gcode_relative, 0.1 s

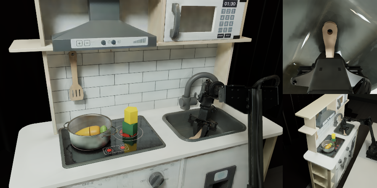R 349 -140 21, -9 16 -98, -88 -47 1, 15. Camera -185 330 451, 83 -39 -39, -41 -91 3

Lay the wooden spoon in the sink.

G91 G1 X0.0 Y0.0 Z0.0 A0.0 B0.0 C0.0 S0.0
